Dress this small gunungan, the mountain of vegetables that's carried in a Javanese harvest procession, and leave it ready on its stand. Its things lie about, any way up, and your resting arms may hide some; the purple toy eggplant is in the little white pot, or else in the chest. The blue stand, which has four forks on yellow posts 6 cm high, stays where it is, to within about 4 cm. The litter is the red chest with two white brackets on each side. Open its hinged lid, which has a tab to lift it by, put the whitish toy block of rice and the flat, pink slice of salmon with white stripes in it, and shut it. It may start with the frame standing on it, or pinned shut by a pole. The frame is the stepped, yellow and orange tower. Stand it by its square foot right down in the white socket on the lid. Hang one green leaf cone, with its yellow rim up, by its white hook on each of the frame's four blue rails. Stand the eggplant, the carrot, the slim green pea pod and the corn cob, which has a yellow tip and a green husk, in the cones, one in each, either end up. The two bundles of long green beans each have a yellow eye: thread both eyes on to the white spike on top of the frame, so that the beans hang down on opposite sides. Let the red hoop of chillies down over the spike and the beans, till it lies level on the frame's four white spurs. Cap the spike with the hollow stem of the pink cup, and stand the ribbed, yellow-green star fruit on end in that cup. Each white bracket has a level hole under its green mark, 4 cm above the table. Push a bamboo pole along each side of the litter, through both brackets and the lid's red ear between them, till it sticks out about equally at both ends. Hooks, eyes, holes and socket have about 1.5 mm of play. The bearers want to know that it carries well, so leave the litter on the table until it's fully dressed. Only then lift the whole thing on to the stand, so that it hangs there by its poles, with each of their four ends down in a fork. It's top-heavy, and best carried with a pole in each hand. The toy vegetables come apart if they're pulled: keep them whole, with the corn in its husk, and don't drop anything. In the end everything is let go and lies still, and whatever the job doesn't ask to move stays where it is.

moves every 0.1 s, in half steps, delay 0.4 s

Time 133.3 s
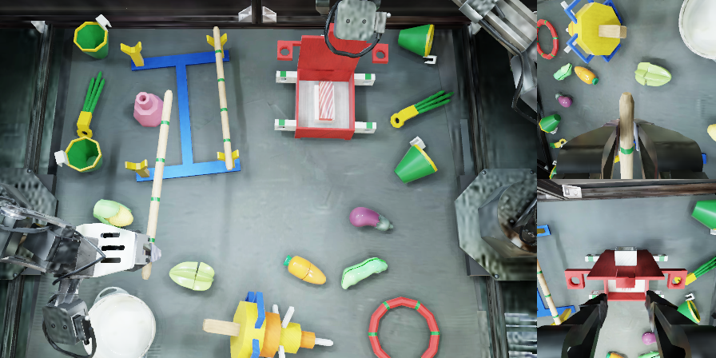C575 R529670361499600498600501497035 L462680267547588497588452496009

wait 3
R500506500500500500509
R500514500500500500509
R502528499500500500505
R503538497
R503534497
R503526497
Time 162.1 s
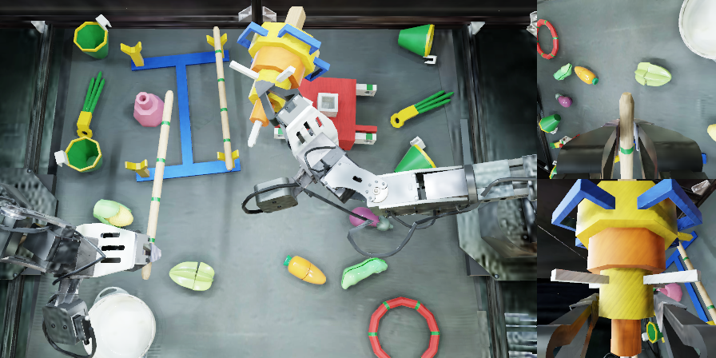C575 R502660326438531572528595484048 L462680267547588497588452496009

R530468530485526535490
R531472526485526535490
R532476523485528535490
R532480519485528535490
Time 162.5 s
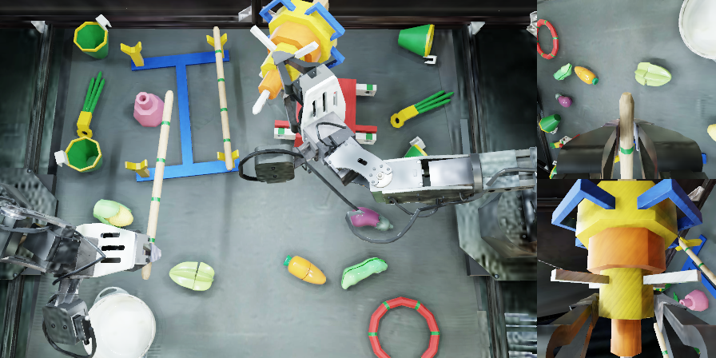C575 R507655333446527580505596471048 L462680267547588497588452496009

R532484513485528535490
R531490511484526533490
R530496509484526533490
R526500504485526535490
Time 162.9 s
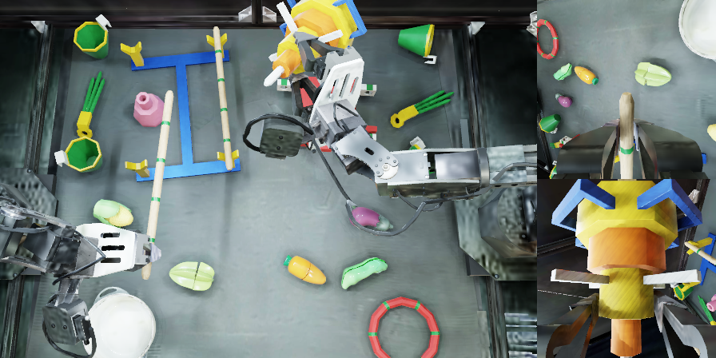C575 R512652336453525585484592464048 L462680267547588497588452496009

R526504504485528535490
R522506501484526533490
R518512501484526533490
R515518500486526532490
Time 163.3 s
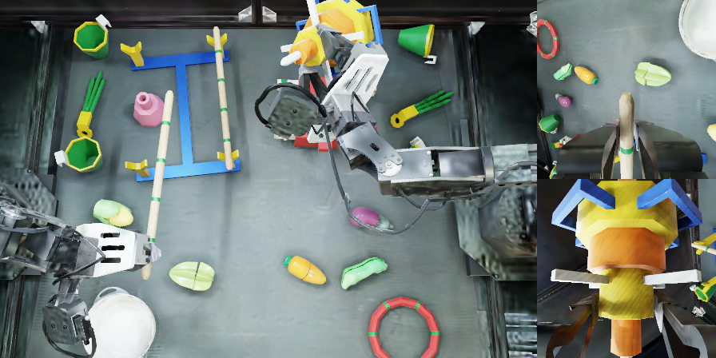C575 R518652339464526590457580459048 L462680267547588497588452496009

R512520502485526530490
R510522502485526530490
R508524503485526530490
R509526505487526530490
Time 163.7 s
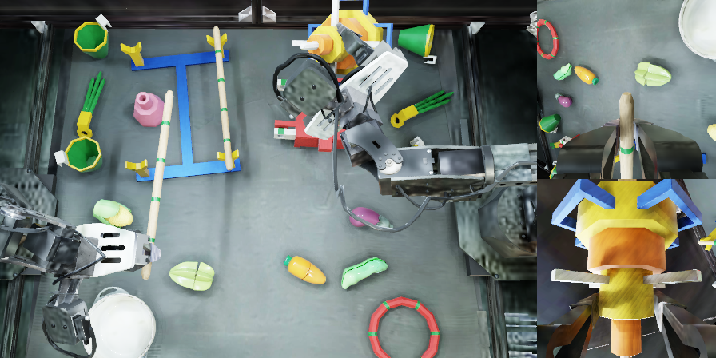C575 R523653340474530592434564461048 L462680267547588497588452496009

R509526507487528530490
R508526508487530532490
R506526508487530532490
R507528510488530529490
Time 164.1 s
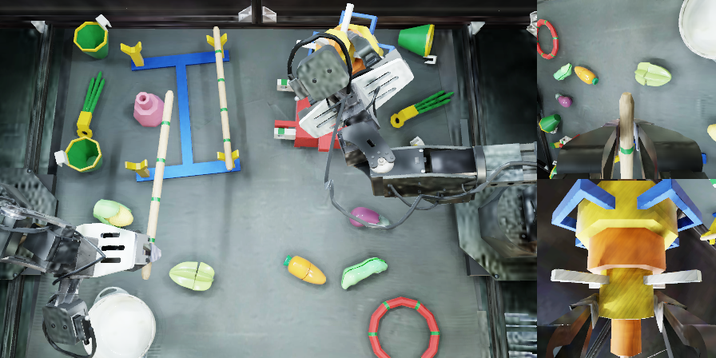C575 R526657340483535592418546467048 L462680267547588497588452496009

R507528510488530529490
R503518507493518518490
R501518506494516518490
R501518506494518518490
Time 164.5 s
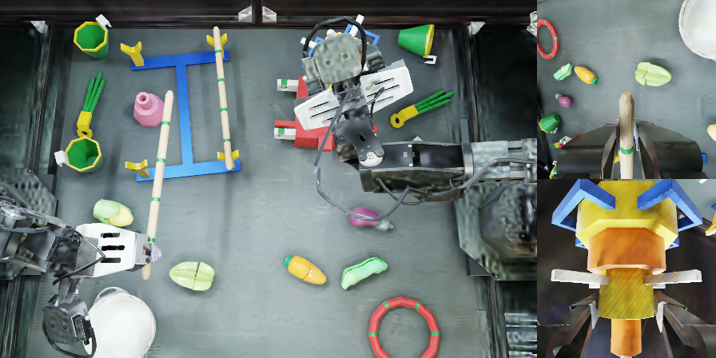C575 R528662340492541591406526480048 L462680267547588497588452496009

R501518508494520518490
R501512506498514512490
R501510506498512510490
R500512504498512510490
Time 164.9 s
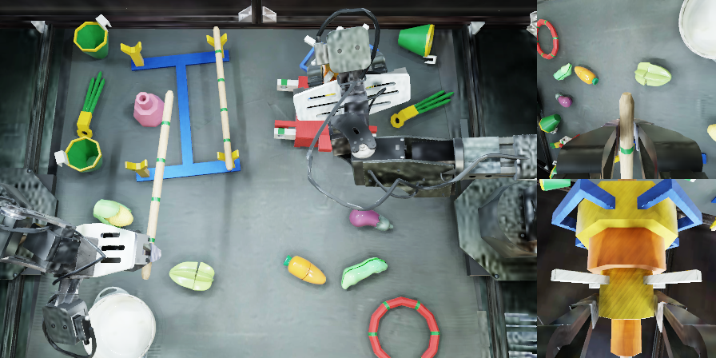C575 R529665341497545589401513491048 L462680267547588497588452496009

R501514506497514512490
R501514506497516514490
R500510504498512512490
R500508504500506504490
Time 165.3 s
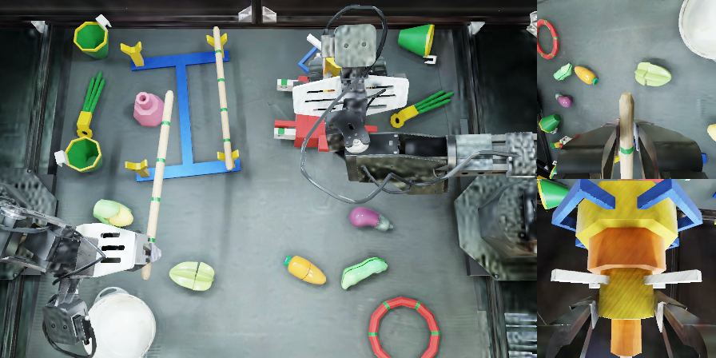C575 R529666342501548588400506498048 L462680267547588497588452496009

R497504503
R497504503
R497502503
R497502503
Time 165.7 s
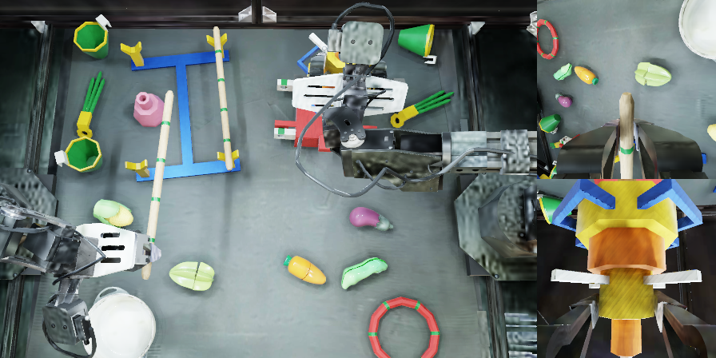C575 R530668342504550587400499505048 L462680267547588497588452496009

R497502503
R497502503
R497502503
R497502503
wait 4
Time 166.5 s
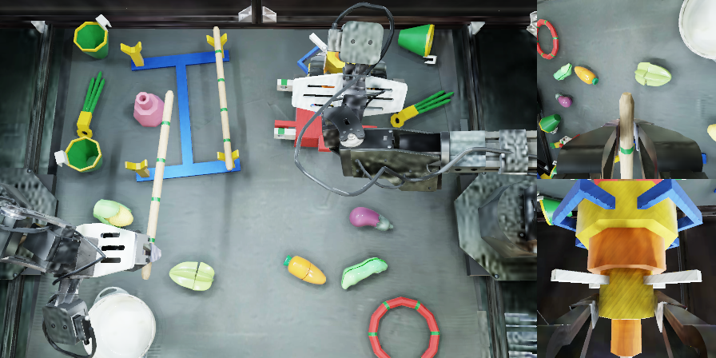C575 R530669342505550586400499506048 L462680267547588497588452496009

R498502501
R497508499
R499512498
R499512498
R501512497501502497490
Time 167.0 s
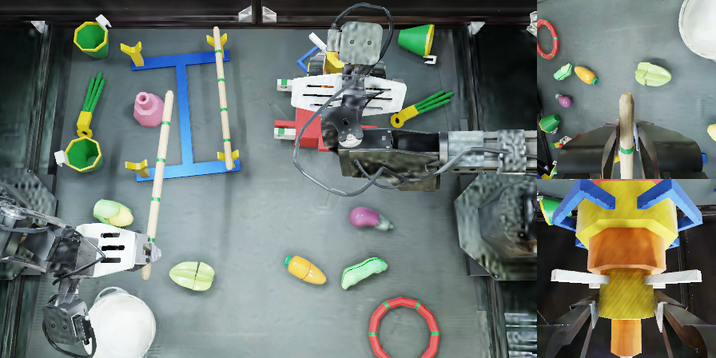C575 R529669342505550587400499506048 L462680267547588497588452496009

R503510497
R503508497
R501504497
R502502495
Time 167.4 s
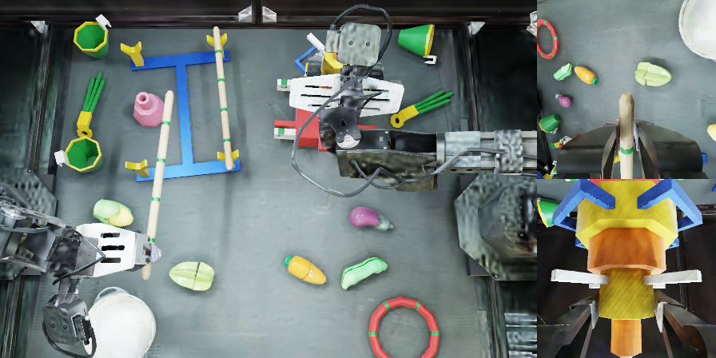C575 R529670343505549587400498506048 L462680267547588497588452496009

R502502495
R500504496
R503504497
R503504497
R500504496
R500504496
R500504496
R502502495
R502502495
R504502498
hold
R501502497
R501502497
R503502497
R501502497
R501502497
R501502497
R501502497
R501502497
R501502497
R503502497
R503502497
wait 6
R500500500497502499490
hold
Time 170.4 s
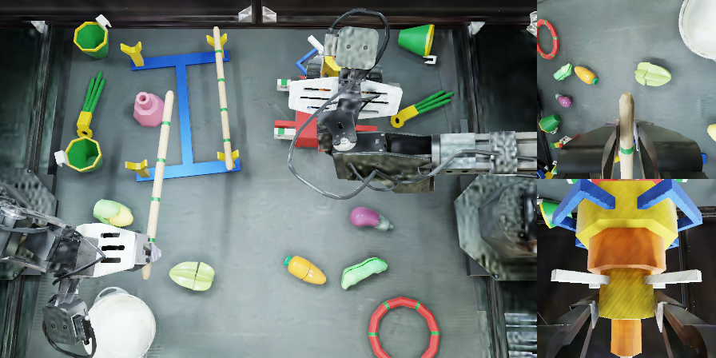C575 R529671342506549587400500507048 L462680267547588497588452496009

hold
hold
R496498502
R496498502
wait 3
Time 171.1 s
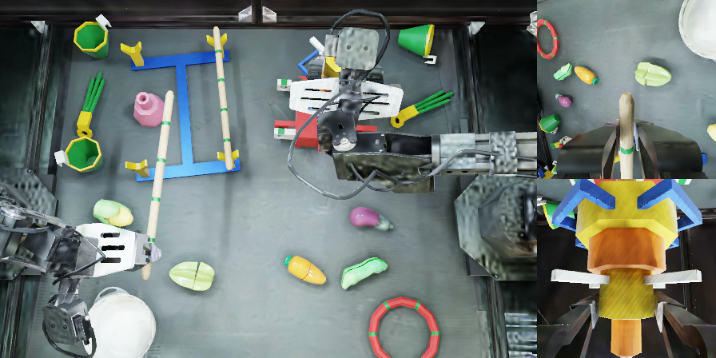C575 R530671342507550586400500508048 L462680267547588497588452496009

hold
R500502500
R500506500
R501510502
